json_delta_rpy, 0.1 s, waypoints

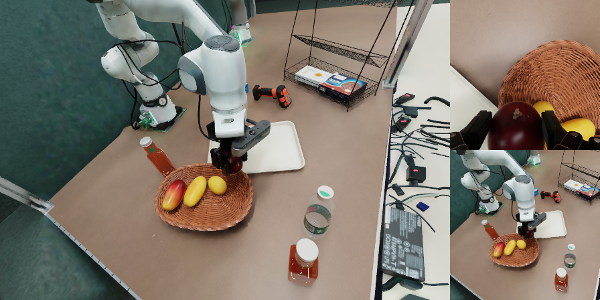R 578 -243 139, -4 -12 -99, -28 -95 13, 64. Camera 824 -542 635, -46 51 -73, 86 46 -21

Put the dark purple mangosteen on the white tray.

{"arm": {"position": {"x": 7.0, "y": 59.8, "z": -4.6}, "rotation": {"roll": 1.4, "pitch": -0.5, "yaw": 0.2}, "grip": 0.34}}
